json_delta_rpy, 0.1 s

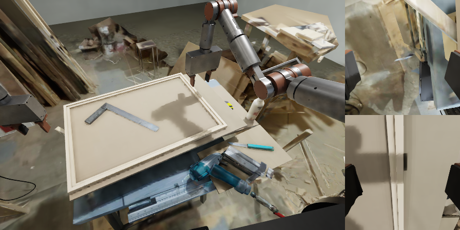R 742 -250 167, 0 0 -100, 25 -97 0, 72. L 603 421 140, -1 -5 -100, -7 -100 5, 72. Base. Head -11 49. Camera 154 -13 632, 65 -12 -75, -18 -98 0

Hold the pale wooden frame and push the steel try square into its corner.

{"left": {"position": {"x": 15.9, "y": -28.1, "z": -3.0}, "rotation": {"roll": -1.1, "pitch": -0.1, "yaw": -4.5}}}
